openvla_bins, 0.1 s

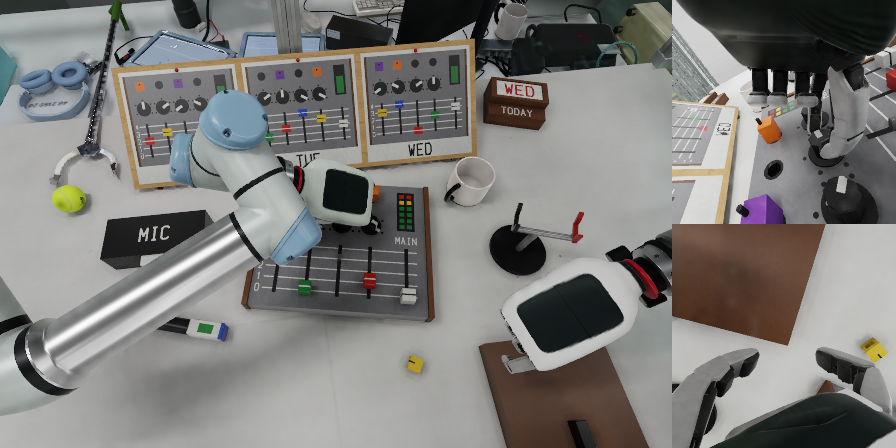R 309 209 599, 0 46 89, -93 33 -17, 48, tips 29 100 208, 30 161 208, 11 102 144, -14 105 142, -31 108 141. L 11 -10 809, -2 21 98, 100 -7 3, 29, tips -29 100 210, -32 142 212, -14 98 148, 10 103 143, 26 109 141. Camera 779, 0 -46 -89

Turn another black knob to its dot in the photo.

128 128 128 128 128 128 144 128 128 128 128 128 128 128 128 128 128 128 128 128 128 128 128 128 128 128 133 138 38 128 128 128 128 128 128 128 128 128 128 128 128 128 128 128
